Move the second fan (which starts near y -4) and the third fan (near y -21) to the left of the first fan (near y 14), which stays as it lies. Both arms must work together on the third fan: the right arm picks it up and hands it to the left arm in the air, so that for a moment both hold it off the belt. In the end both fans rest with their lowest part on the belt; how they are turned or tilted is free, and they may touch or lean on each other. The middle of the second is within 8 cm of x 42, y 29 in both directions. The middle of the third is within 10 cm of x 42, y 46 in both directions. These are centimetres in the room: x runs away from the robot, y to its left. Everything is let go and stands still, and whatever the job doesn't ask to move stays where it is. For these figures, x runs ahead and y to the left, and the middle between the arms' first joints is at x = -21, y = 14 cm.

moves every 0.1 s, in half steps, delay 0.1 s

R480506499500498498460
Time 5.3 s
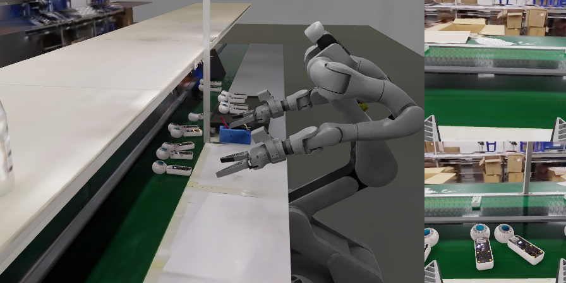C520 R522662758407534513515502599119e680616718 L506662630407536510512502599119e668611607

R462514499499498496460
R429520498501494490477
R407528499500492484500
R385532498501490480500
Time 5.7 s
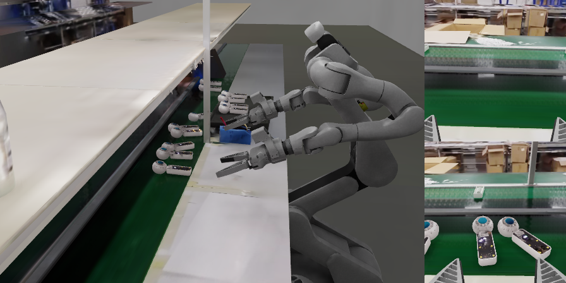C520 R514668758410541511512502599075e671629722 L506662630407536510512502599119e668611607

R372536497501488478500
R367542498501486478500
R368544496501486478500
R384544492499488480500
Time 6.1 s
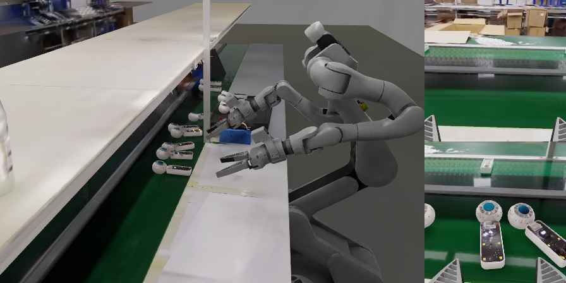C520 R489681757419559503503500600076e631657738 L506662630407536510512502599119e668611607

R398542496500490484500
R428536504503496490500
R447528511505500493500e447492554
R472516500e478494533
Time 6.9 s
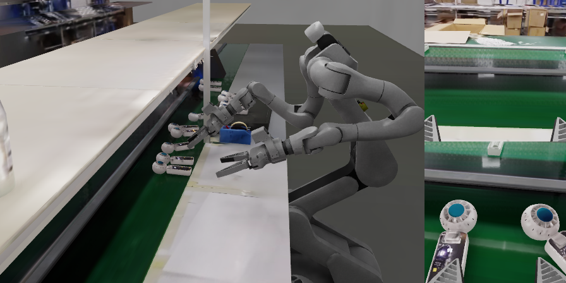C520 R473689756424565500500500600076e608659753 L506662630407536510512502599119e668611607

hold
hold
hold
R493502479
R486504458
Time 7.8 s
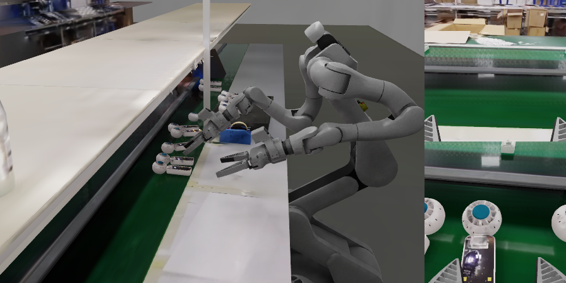C520 R467694740424565501502501600076e605660745 L506662630407536510512502599119e668611607

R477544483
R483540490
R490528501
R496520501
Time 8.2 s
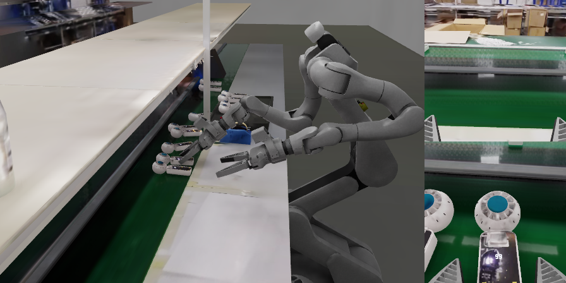C520 R464701737424565502502500600076e605660745 L506662630407536510512502599119e668611607

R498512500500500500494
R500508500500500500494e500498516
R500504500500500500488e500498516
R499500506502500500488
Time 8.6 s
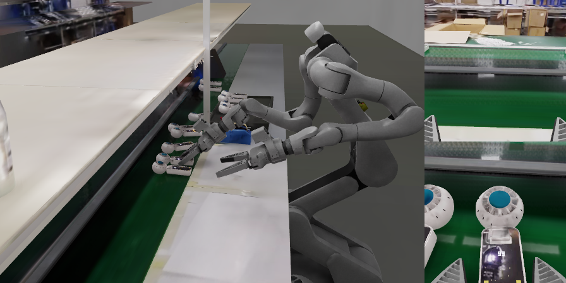C520 R463703737424565502502501600066e606660747 L506662630407536510512502599119e668611607

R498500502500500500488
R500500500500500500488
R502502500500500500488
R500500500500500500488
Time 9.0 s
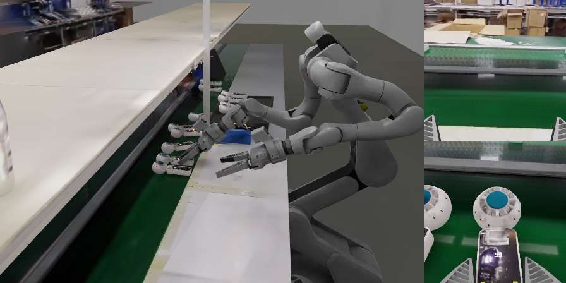C520 R463703738424565502503500600049e606660747 L506662630407536510512502599119e668611607

R500500500500500500488
R500500500500500500494
R500478498500500500494
R500456498500500500494
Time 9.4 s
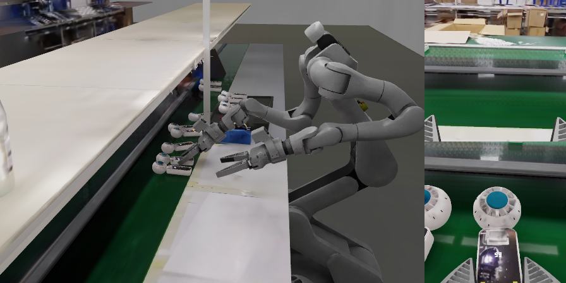C520 R463703737424565502502500600049e605660747 L506662630407536510512502599119e668611607

R495422497500500502504
R495404493
R492414487
R492432485e451492499
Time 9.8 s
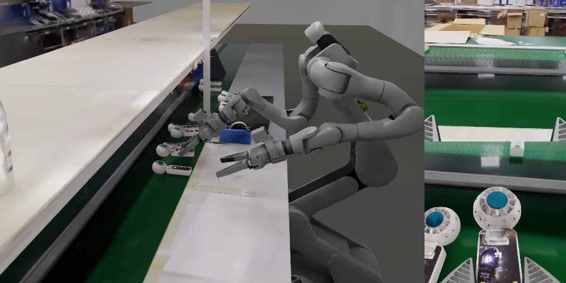C520 R464690736424565502502500600049e599660743 L506662630407536510512502599119e668611607

R493462493e470494516
R492482513
R497494505
R498496502
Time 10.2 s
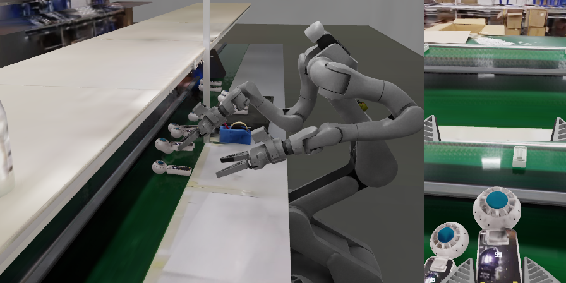C520 R463683734424565502502500600049e595659743 L506662630407536510512502599119e668611607

R498496502
R498496502
R498498502
hold
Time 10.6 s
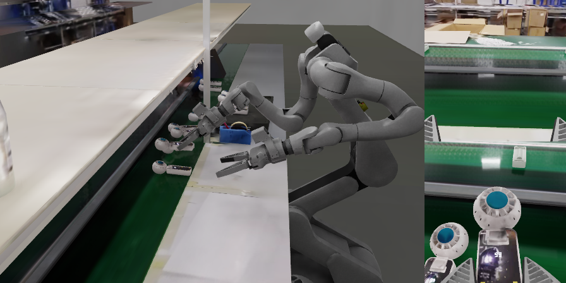C520 R463683734424564501502500600049e594659742 L506662630407536510512502599119e668611607

hold
R494490485
R489482467
R484476429500492498500
R480472414500488498500
R472468399500486500500
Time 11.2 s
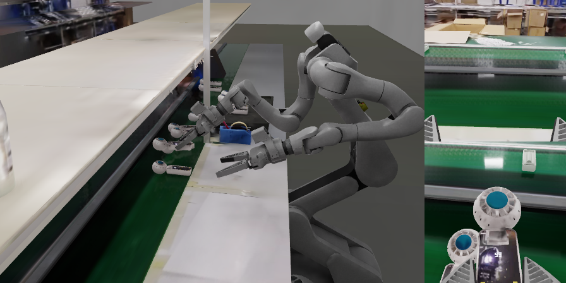C520 R460679723424565499499500600049e588657739 L506662630407536510512502599119e668611607

R468472383500482500500
R466480373500480500500
R467484375500482502500
R467498379500484502500
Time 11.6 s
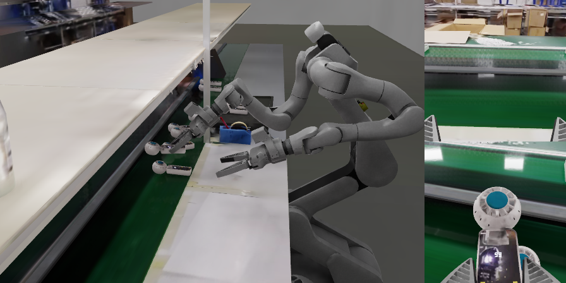C520 R454676699425565490486500599049e578654735 L506662630407536510512502599119e668611607

R467512381500482500500
R472536401500484500500
R475552419498486502500
R481566448500492500500
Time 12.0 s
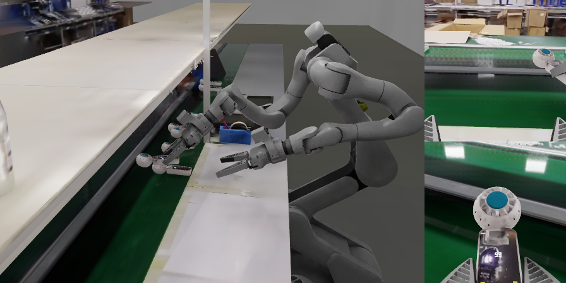C520 R449682677427565480474501597049e573651733 L506662630407536510512502599119e668611607

R483570468e504502497
R489564477
R497562476
R500554484
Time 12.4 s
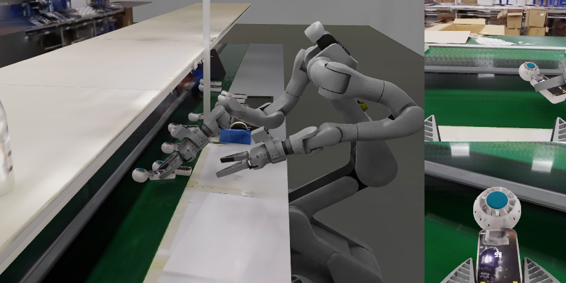C520 R446693672427565480474500596049e573652733 L506662630407536510512502599119e668611607

R501548492
R501534496
R504524497
R504514497
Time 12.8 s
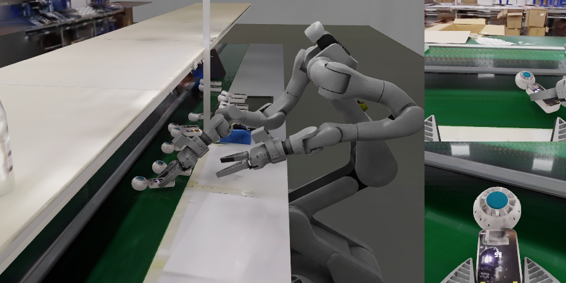C520 R446700671427565480474500597049e574652734 L506662630407536510512502599119e668611607

R506512497
R504510497500498500528
R504510497500498500528
R504510497502500500517
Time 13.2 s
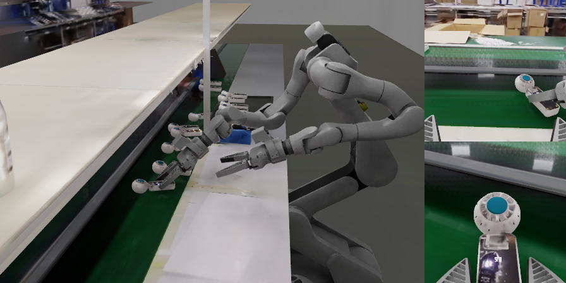C520 R446701671427565480474501596072e575652734 L506662630407536510512502599119e668611607

R506508497
R506506497
R506506497
R504504497
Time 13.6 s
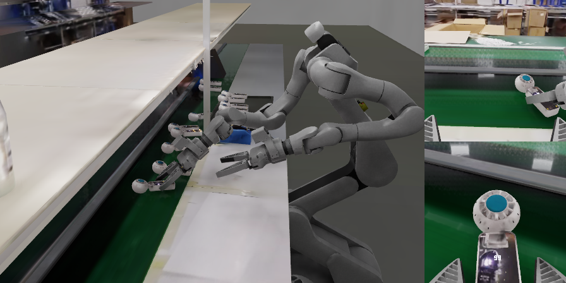C520 R446702671427565480474500597074e575652734 L506662630407536510512502599119e668611607

hold
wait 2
R510482503
R519464509
R533438532
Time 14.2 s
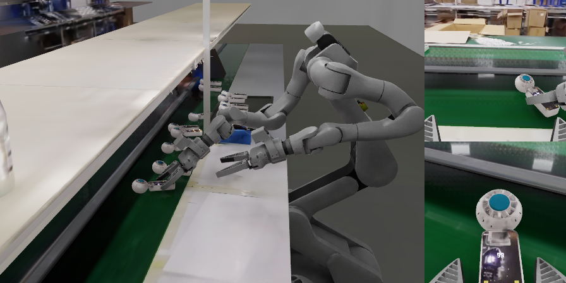C520 R448700671427565480473500596074e576653734 L506662630407536510512502599119e668611607

R543426551
R545430581504500497500
R546438601508498497500
R539454620510500497500
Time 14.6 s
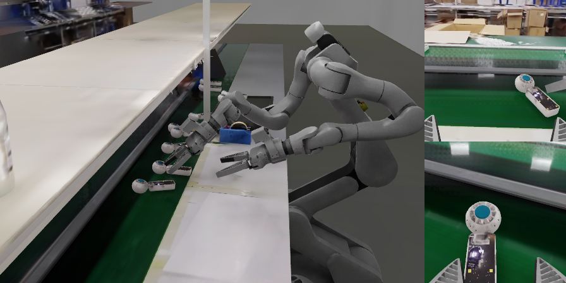C520 R456684686427566481474499596074e578654739 L506662630407536510512502599119e668611607

R534468627510500497500
R527482634512500496500
R513488650514500498500e495472636
R507492652514502498500e504464635
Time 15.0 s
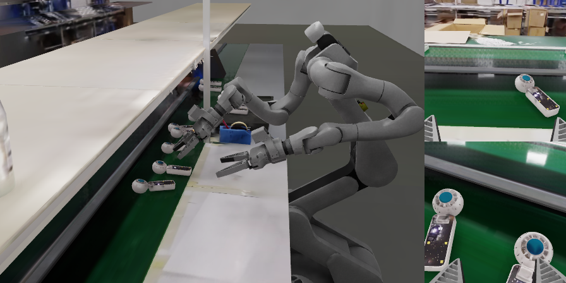C520 R462680706430569484472495596074e579653752 L506662630407536510512502599119e668611607

R503496653512502496500
R504500649512500496500
R508504646512500496500
R510510644512502496500e549430618
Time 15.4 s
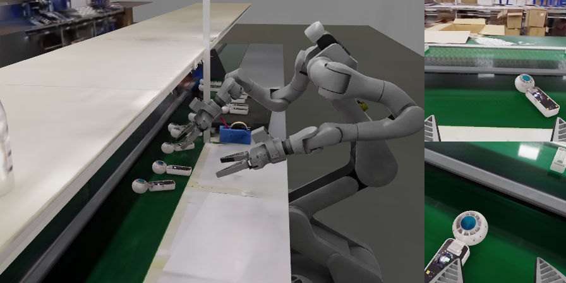C520 R464680735432572488472489595074e583645775 L506662630407536510512502599119e668611607

R510510646512502496500e554416616
R509516652510502499500
R509518652508502499500
R510526632
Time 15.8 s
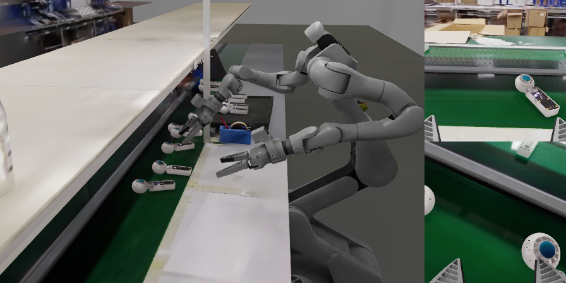C520 R466683765433574493472483594074e594630796 L506662630407536510512502599119e668611607

R508528620
R506524586
R507522564
R502508532
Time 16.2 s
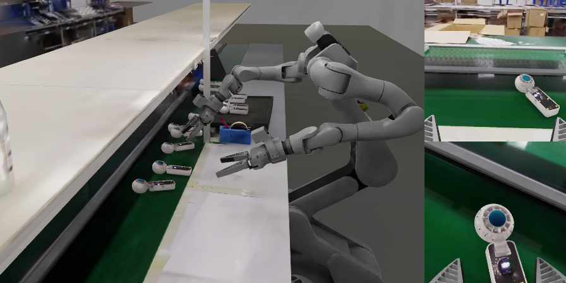C520 R467688782433574494472483594074e602622802 L506662630407536510512502599119e668611607

R498498514e501510496
R495492505e497512492
hold
hold
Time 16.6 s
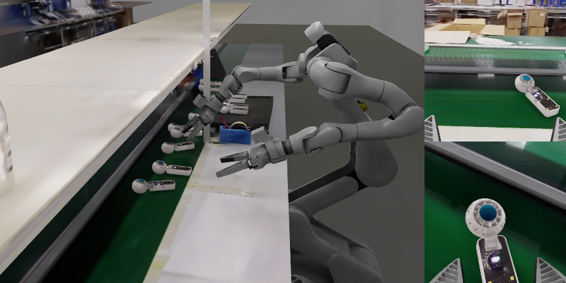C520 R467689784433574494472482594074e603622802 L506662630407536510512502599119e668611607

R498496502
R498496502
hold
hold
hold
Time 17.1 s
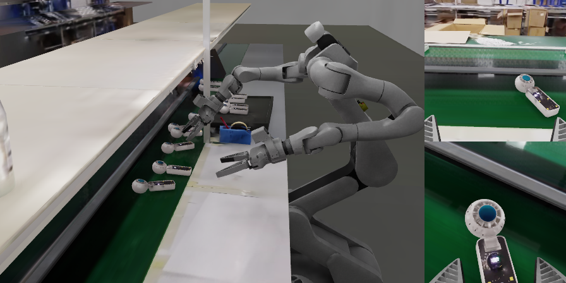C520 R467688784433574494472482594074e603623802 L506662630407536510512502599119e668611607

R490516499
R481532497
R471540492
R463538493
R467532492
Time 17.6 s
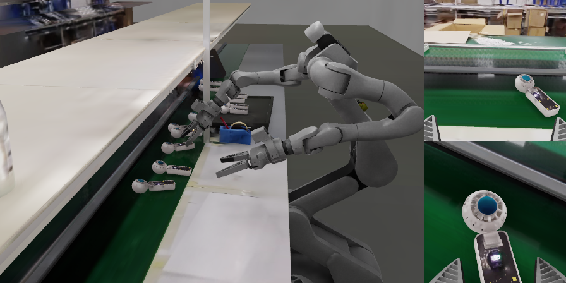C520 R463697784434575495472482594074e600627799 L506662630407536510512502599119e668611607

R471526494
R481518495
R487510494
R491504495500500500494e492512489
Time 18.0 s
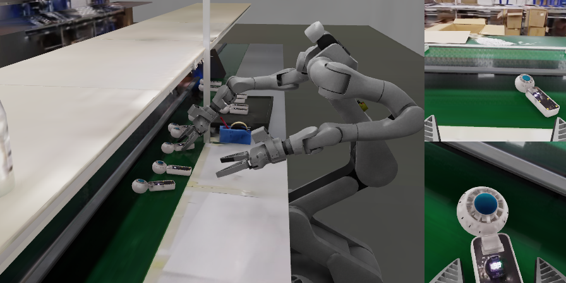C520 R460701784433574494472482595074e597630797 L506662630407536510512502599119e668611607

R493502495500500500494e495510491
R495500497500500500488
R496498499500500502488
R498500498500500502488
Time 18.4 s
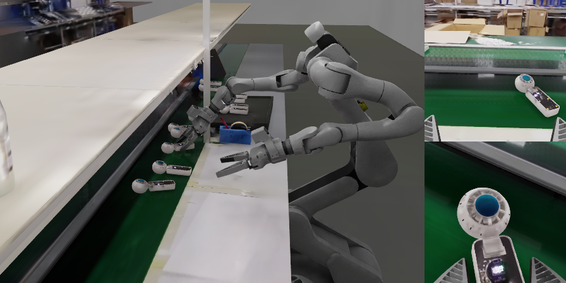C520 R459702784434575494472483595057e597631796 L506662630407536510512502599119e668611607

R498500498500500500488
R496496501500500500488
R498498500500500500488
R502504498500500500488
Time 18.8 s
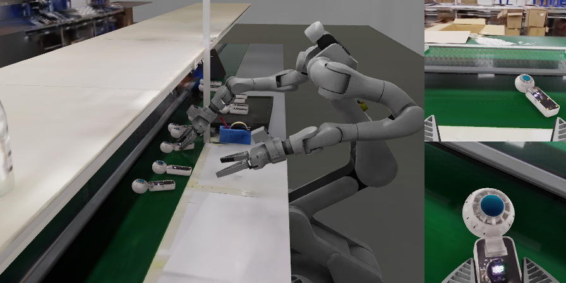C520 R459701784433574495473482595047e596631796 L506662630407536510512502599119e668611607

R502504498500500500494
R502502498500500500494
R502502500500500500494
R500502500500500500504
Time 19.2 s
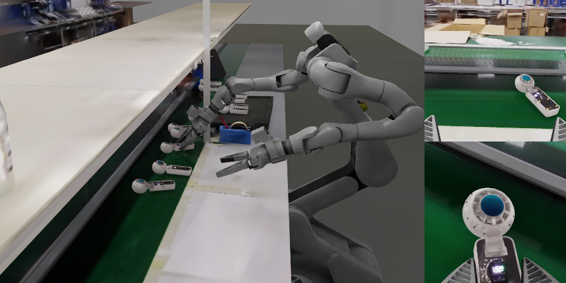C520 R459702784433574495473482595047e596631796 L506662630407536510512502599119e667612606

R501482496 L488498518494508503500
R503462492 L477496538490518503500
R503432477500498502500 L471496550483532506500
R503412465 L469494551477540509500
R506414445508484511500 L469494553475542511480
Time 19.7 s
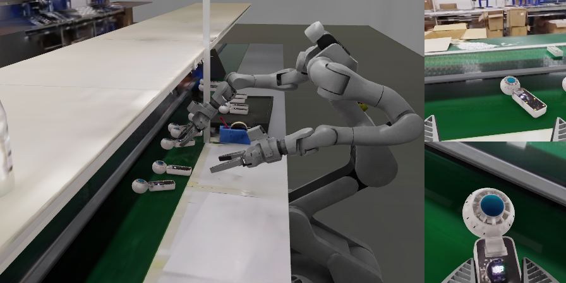C520 R460691779433574494472483594047e597629798 L502662638409534525530513594119e661617598

R509420430513470520500 L469494553475544511480
R515440419515462524500 L467492553475544511492
R519456417515462524500 L467490553475544511500
R520466410513462524500e547492506 L467492553475544511500
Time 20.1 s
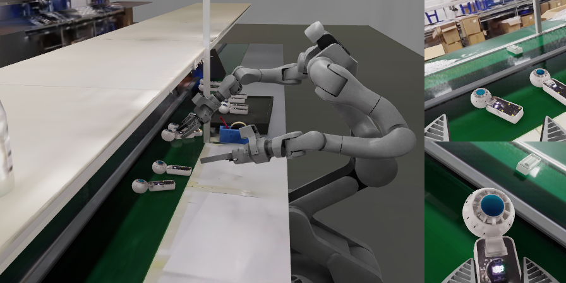C520 R461678763425564484455468584047e603624801 L496661649418533546555531577098e647623583

R520472408513462524500e542504498 L467492551475544511500
R525486400511462521500 L467490551475544511500
R523484400513462522500 L465488553476544513500
R521488400513462524500e521514491 L465486553476544513500
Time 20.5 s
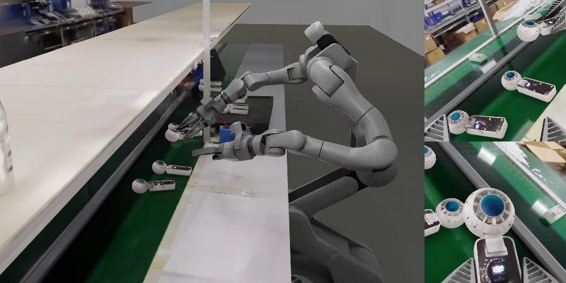C520 R464672745421553469442452566047e610624801 L491661659432538563573546551098e626626571

R521488400513462524500e516526484 L467486551476544513500
R522494398511462523500 L467486551476544513500
R520492398511462523500 L465486551476544513500
R513488407511464523500 L462484548476544513500
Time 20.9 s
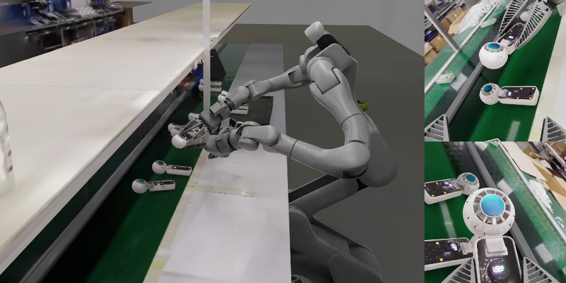C520 R468672724424544453436436543047e612627799 L487661669451545574580557518098e601623563

R510486412511466523500e487538476 L460482546476544513500
R505486431508478517500e489538475 L459478540480532513500
R504492445501490508500 L456474534486522512500
R500492472 L472480520493510507500
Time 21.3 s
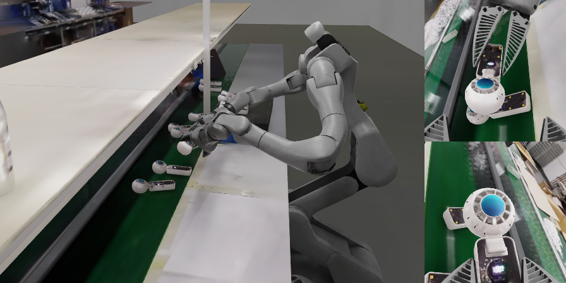C520 R470671709428539443438427529047e611632796 L482661678467553578578562491098e580617561

R497494492 L480480503499502504500
R498496500 L494494499
hold
hold
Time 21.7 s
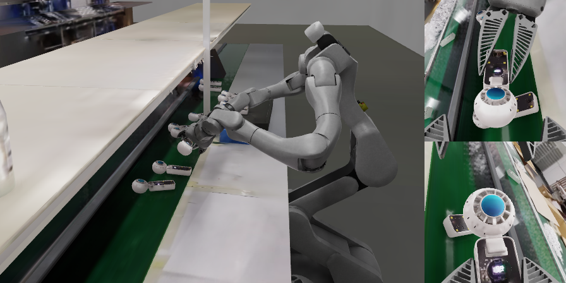C520 R470670708428538442438427529047e610633795 L479659678466553578576564490098e575616562

hold
L496510513
L489518526
L475524536498500500500
L468526545
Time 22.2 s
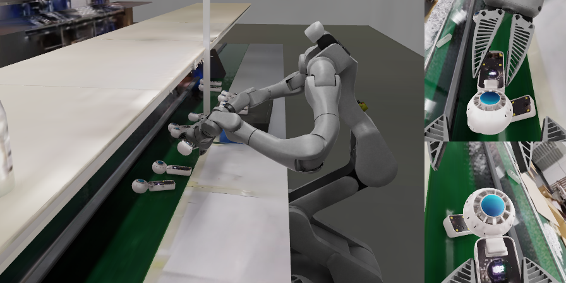C520 R470670708428538442438427529047e610633795 L480663683468554578577562489098e572618563

L465518541
L469514539
L476514532
L479510525
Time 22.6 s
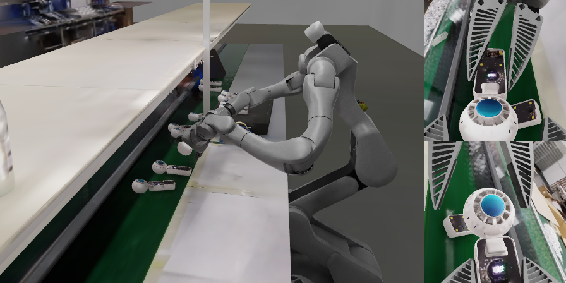C520 R470670708428538442438427529047e610633795 L475669692468554578577562488098e565622569

L482508517
L486506512
L491502505500500500494
L492498501498500500494
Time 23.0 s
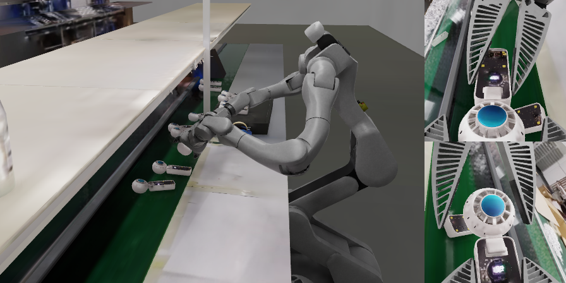C520 R470670708428538442438427529047e610633795 L473670694468554578577562488095e562624571

L496498499498500500488
L498500498500500500488
L498500500500500502488
L498498500500500502488
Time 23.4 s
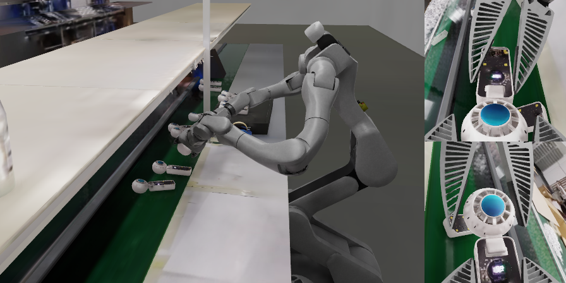C520 R470670708428538442438427529047e610633795 L473670694468554578577562488077e562624571

L498498500500500500488
L500500500500500500488
L500500500500500500488
L500500500500500500494
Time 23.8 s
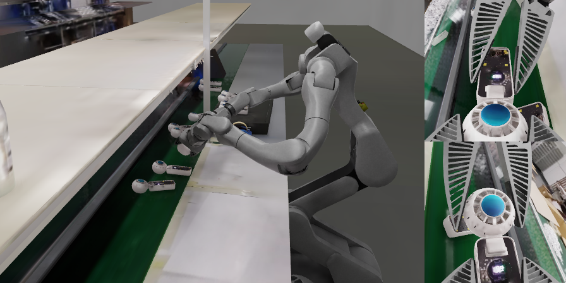C520 R470670708428538442438427529047e610633795 L473670694468554578577562488069e562624571

L500500500500500500494
L500500500500500500494
L500500500500500500504
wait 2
R500500500500500500535
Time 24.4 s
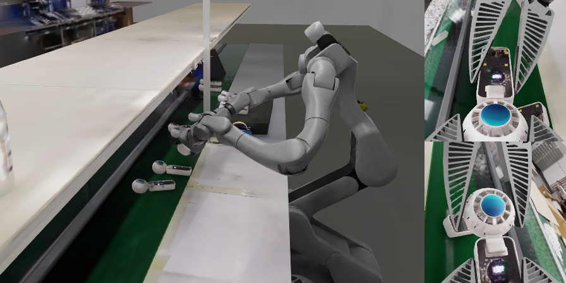C520 R470670708428538442438427529047e610633795 L473670694468554578577562488069e562624571

R500500500500500500535
R500500502500500500523
R502500502500500500505
R514494514 L493500479
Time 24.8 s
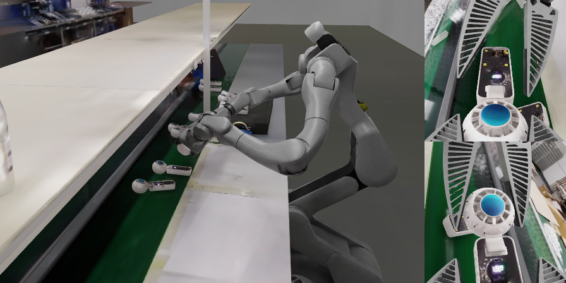C520 R470670708428538443438427529080e611632796 L473670694468554578577562488069e562624571

R526488527 L486502459500496500500
R540490541495502495500 L481506436505484489500
R549492550490508487500 L477508420509472481500
R548504542483516476500e559482502 L474516411513464476500
